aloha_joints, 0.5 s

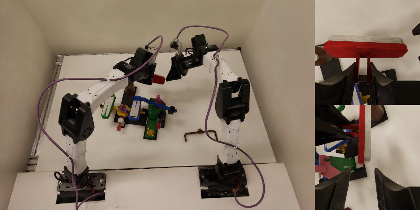R joints 10 123 109 -50 -58 -25, 436 -94 178, 9 88 -47, 79 -35 -51, 40. L joints -37 116 104 -35 -8 -13, 431 2 168, 61 -29 -73, -39 -92 5, 22. Camera -169 -24 945, 51 -1 -86, -4 -100 -1
[-0.647, 2.029, 1.810, -0.616, -0.135, -0.219, 0.26, 0.168, 2.144, 1.910, -0.881, -1.009, -0.433, 0.49]

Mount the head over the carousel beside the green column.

[-0.648, 2.022, 1.807, -0.610, -0.142, -0.222, 0.10, 0.162, 2.147, 1.941, -0.921, -1.017, -0.444, 0.48]
